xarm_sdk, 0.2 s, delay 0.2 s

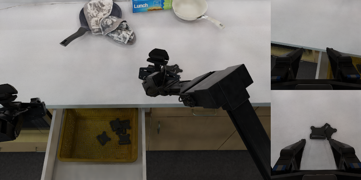R 533 -90 41, 73 -31 -61, -33 -94 9, 60. L 369 388 113, 78 12 -62, 16 -99 0, 59. Camera -15 15 845, 50 1 -87, -1 -100 -2
right.set_servo_cartesian([533.0, -89.6, 40.8, 171.7, -51.7, -12.5])
right.set_gripper_position(762)
left.set_servo_cartesian([368.7, 387.6, 113.5, 179.6, -51.9, 9.5])
left.set_gripper_position(743)

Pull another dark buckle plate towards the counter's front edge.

right.set_servo_cartesian([544.5, -95.6, 37.0, 171.9, -50.6, -12.7])
right.set_gripper_position(779)
left.set_servo_cartesian([368.7, 387.7, 113.6, 179.7, -52.0, 9.6])
left.set_gripper_position(752)
